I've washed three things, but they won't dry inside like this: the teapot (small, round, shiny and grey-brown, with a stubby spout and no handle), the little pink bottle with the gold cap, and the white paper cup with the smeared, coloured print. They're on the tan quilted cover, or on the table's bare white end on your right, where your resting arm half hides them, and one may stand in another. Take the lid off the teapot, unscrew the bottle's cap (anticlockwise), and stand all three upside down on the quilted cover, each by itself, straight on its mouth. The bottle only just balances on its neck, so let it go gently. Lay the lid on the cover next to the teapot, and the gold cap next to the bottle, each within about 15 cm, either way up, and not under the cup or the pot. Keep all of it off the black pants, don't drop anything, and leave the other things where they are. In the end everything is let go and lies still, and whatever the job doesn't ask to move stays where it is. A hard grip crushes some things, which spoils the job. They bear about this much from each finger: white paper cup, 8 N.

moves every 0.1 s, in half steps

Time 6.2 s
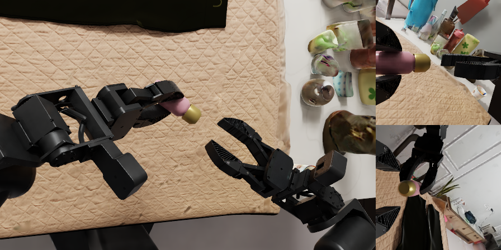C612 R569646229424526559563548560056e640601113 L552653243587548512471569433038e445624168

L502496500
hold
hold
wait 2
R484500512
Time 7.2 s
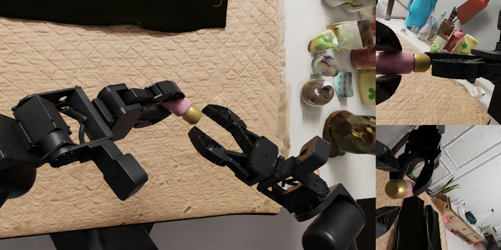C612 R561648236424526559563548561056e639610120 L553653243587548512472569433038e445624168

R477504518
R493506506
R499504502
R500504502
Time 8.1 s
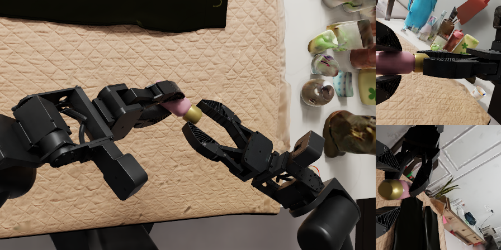C612 R559648238424526559563548561052e638613122 L553653243587548512472569433038e445624168

R502502500500500500461
R500500500500500500469
R500498500500500502484
R500498500504498499484
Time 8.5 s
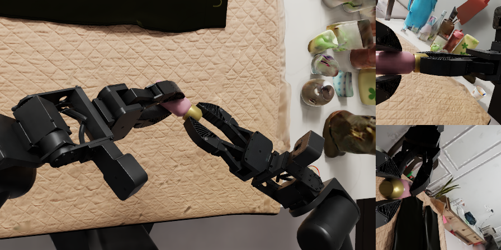C612 R559648238424526559563548561033e639613122 L553653243587548512472569433038e445624168

R500498498507498494484
R498500499526490480490
R498500499546484467490
R497502497557480456490
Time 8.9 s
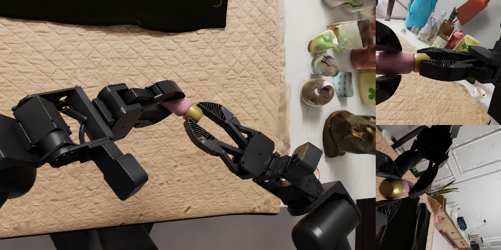C612 R559648238424526559564520574033e642611123 L553653243587548513472569433038e445624168

R497502497564478450490
R499502496566476450490
R499504496566476450490
R500504498568478447490
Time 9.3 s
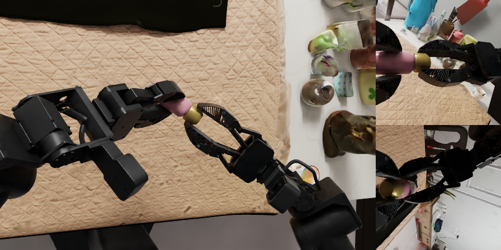C612 R559648237424526559547459578033e649609128 L553653243587548512472569433038e445624168

R500504498568478447490
R500504500566476450490
R500502500566476448490
R502502501564478450490
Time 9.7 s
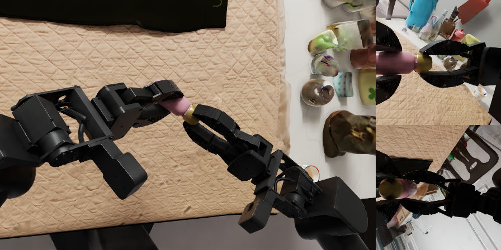C612 R559649237424526560511415551033e655607132 L552653243586549513471569433038e445624168

R502500501563478452490 L504496499
R500500502547484464490 L503496497
R500498502531490476490 L505494495
R500498502516494488490 L505494495
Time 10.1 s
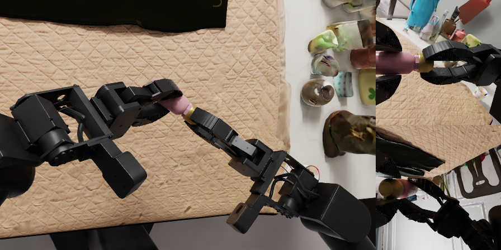C612 R559649237424525559486404524033e657606134 L552653243586549513472569433038e445624168

L505496495
L505496495
L505496495
L505496495
L505496495
L505496495
L505496495
R504496499 L505496495
R509496496 L505496495
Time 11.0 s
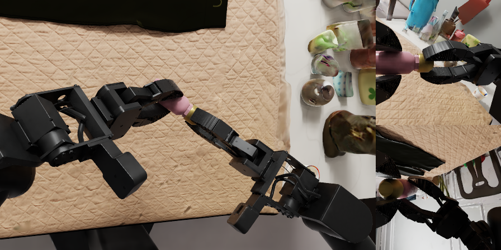C612 R559649236423525559486404522033e658605134 L552653243587548513472569433038e445624168

R511496493 L503498497
R513496493
R515498494
R513498495
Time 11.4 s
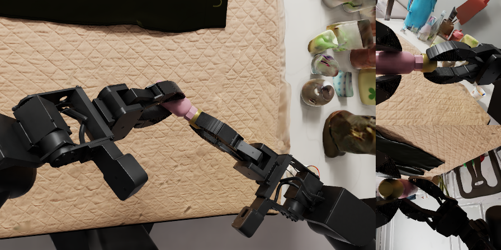C612 R561648235423525559486404522033e659603133 L553653243587548512472569433038e445624168

R508500498
R504500501
R503500503
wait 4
R509498496
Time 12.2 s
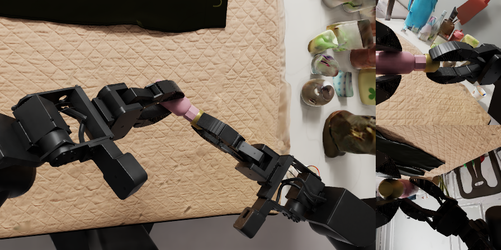C612 R562648234423525559485404522033e659602133 L553653243587548512472569433038e445624168

R518494490
R533510476491502490490 L500502498502502501490
R541528464481502482490 L500504498505502503490
R541566464467502465490 L501518496523510509490
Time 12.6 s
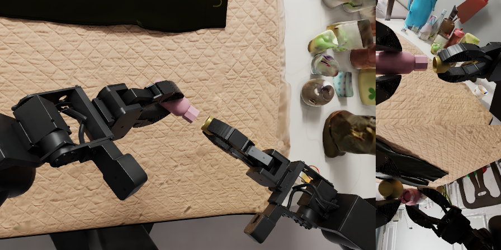C612 R570653230428539558475408531033e662595132 L552654243586549513469571437038e445624169

R540598468457502448490 L504530489540520513490
R534606471452502445490 L508544482556528518490
R529606473450502446490 L511548477567532521490
R525606476452502445490 L515550470567534523490
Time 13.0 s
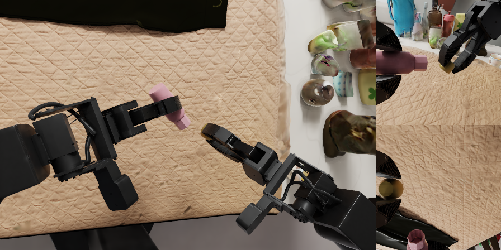C612 R580677224457582536444444561033e662601138 L554663239582555519449583479038e443623170

R523606482454502445490 L517548469567534521490
R521608483455504447490 L517546469567534521490
R520608487455504449490 L517548467567532521490
R508606490467502465490 L518548465567534521490
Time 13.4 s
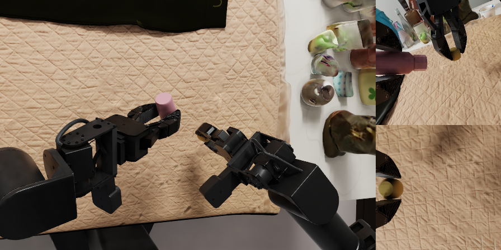C612 R587699220493600507433490574033e648623150 L557673235578556528437570534038e443623168

R501602498480500478490 L519548461567534521490
R502588491489498488490 L520548462567534521490
R497570495 L523548458565534522490
R497544495 L521552460565534522490
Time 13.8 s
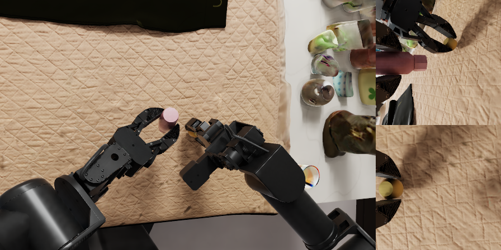C612 R588715220501600501433500574033e641629155 L560683230576552538441531575038e442622166

R496526493 L520554462562534520490
R495510495 L513566468547526516490
R495504495 L509576477531518511490
R495502495 L506574488514508505490
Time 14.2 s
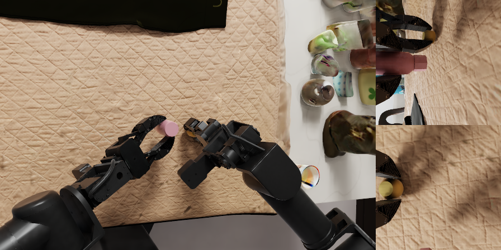C612 R588717220501600501433500574033e640629156 L562696225578548541453500588038e445624167

R495502495 L503566495
R495502495 L500542500e510510526
R497502497 L500522500e499502531
L500506502
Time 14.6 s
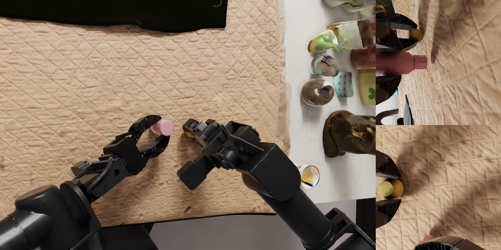C612 R587717219501600500433500574033e640629155 L562704225578548541453500588038e447626170

hold
hold
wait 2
L500502500
L500504500
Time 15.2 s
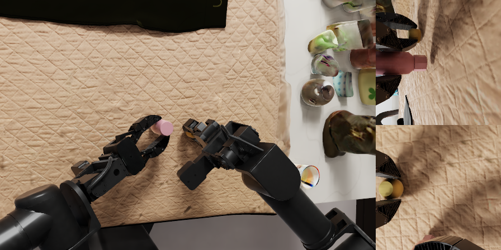C612 R587717219501600500433500574033e640629155 L562704225578548541453500589038e447626171

L500506500
L502504500e499500521
L502506500e498498525
L502506500
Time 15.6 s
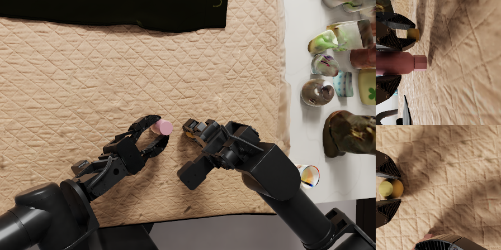C612 R587717219501600500433500574033e640629155 L562705225578548541453500588038e447626173

L500506500
L502504500
L502504501
L502504500e500500518
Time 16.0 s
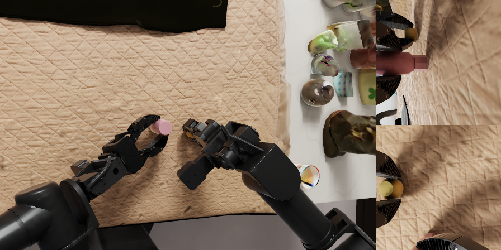C612 R587717219501600500433500574033e640629155 L562706225578548541453500588038e447626174

L502506500e499498523
L502506500
L500506500
L500508498
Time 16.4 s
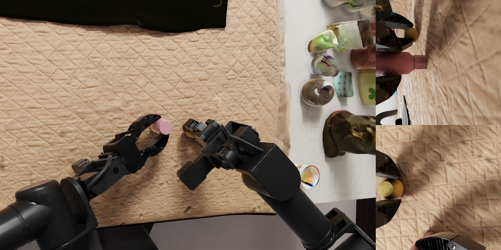C612 R587717219501600500433500574033e640629155 L563706225578547541453500588038e447626177

L500500500
hold
hold
hold
